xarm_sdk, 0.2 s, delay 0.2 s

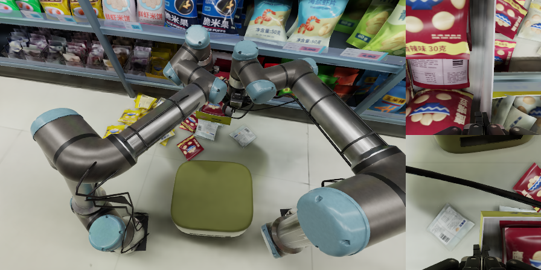R 468 -116 271, 0 1 -100, 26 97 1, 4. L 647 -6 303, 38 -11 -92, 27 96 0, 3. Camera -39 23 1003, 46 0 -89, -4 -100 -2
right.set_servo_cartesian([467.5, -115.9, 270.9, 179.5, 0.1, 165.0])
right.set_gripper_position(34)
left.set_servo_cartesian([647.4, -6.3, 303.1, -179.7, 23.2, 164.6])
left.set_gripper_position(34)

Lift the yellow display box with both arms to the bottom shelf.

right.set_servo_cartesian([467.7, -116.9, 268.1, 179.6, 0.1, 165.0])
right.set_gripper_position(31)
left.set_servo_cartesian([648.4, -6.2, 300.2, -179.9, 23.1, 164.5])
left.set_gripper_position(18)
